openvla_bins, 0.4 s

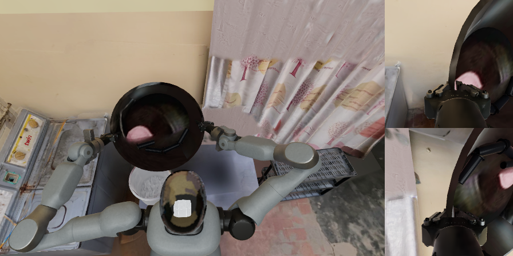R 27 -44 1284, -54 -37 75, -84 23 -49, 12. L -418 25 1239, 30 -30 91, 95 1 -31, 12. Camera 1560, 2 -56 -83

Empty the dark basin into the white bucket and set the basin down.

110 125 127 133 127 127 0 110 127 125 133 126 128 0
